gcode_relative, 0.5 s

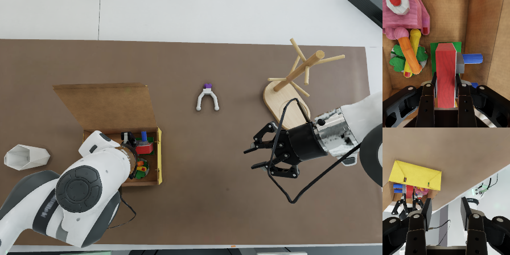R 461 -171 242, -27 63 -73, -91 -42 -3, 40. L 486 170 101, 22 1 -98, 97 6 22, 28. Camera 462 0 751, 15 -2 -99, 1 -100 2

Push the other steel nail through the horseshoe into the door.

T2 G91 G1 X0.0 Y0.3 Z-13.7 A0.0 B0.0 C0.0 S0.0
